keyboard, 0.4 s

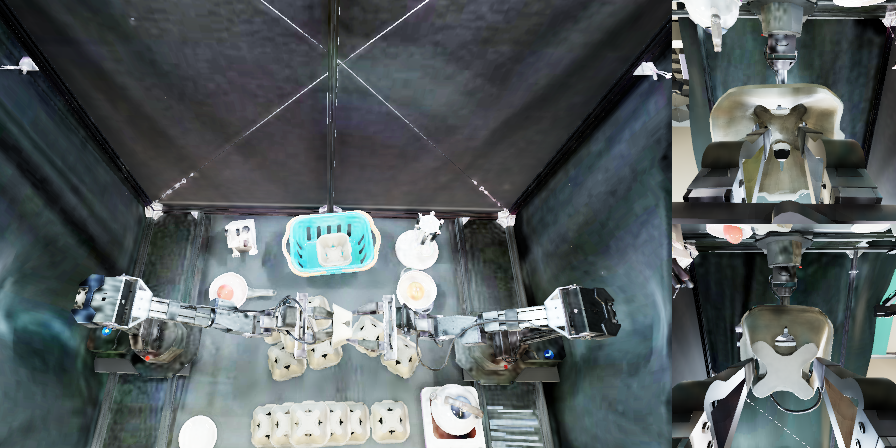R 57 1003 221, -100 2 2, -2 0 -100, 54. L 31 1006 225, 100 0 -1, 1 1 100, 22. Camera 1254, 2 90 44, 100 -2 0

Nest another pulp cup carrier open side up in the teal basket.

R> w1 x33 L> a1 z38
